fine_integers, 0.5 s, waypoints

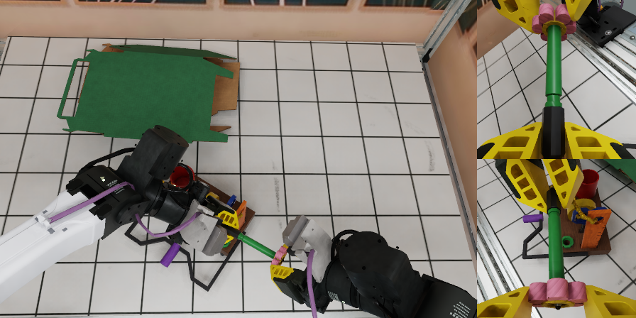R 137 -110 219, 42 67 -62, 82 -57 -6, 34. L 193 -26 199, -22 -83 -52, -79 46 -40, 14. Camera 1 -4 859, 44 -5 -90, -3 -100 5
13732,-10974,21939,-22124,-11114,-10294,3381,19315,-2611,19855,9239,-21082,10167,1386

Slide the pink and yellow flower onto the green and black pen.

13683,-10669,22417,-21983,-11052,-10287,2328,19171,-2809,20263,8919,-21063,10323,0
